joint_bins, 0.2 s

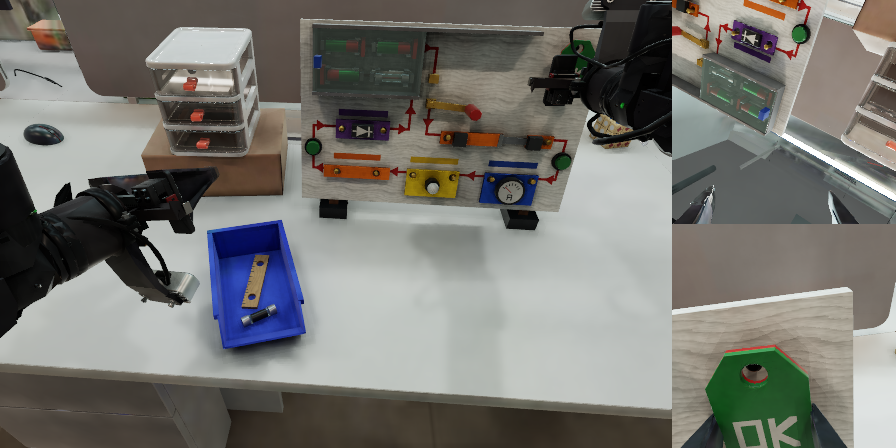R joints 6 101 74 14 7 1, 552 -270 255, 97 -4 -22, -4 -100 0, 44. L joints -7 50 24 19 20 161, 321 203 224, 88 -45 -15, 37 85 -38, 58. Camera -30 33 483, 74 3 -67, 5 -100 1

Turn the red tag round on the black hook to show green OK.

128 130 129 129 128 128 97 128 128 128 128 128 128 167
